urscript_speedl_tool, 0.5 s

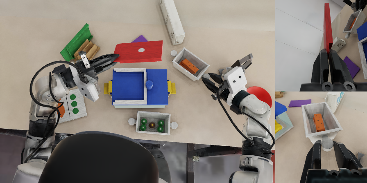R 212 636 245, -54 46 70, 79 1 61, 20. L -56 514 250, 89 4 46, 18 89 -41, 4. Camera 682, 0 95 30, 100 0 0

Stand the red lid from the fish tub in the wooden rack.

speedl(in_tool([-0.021, 0.001, 0.011, 0.00, -0.01, 0.00]), a=5) # right
rq_move(255) # right
speedl(in_tool([-0.064, 0.001, -0.051, 0.05, -0.38, -0.60]), a=5) # left
rq_move(255) # left
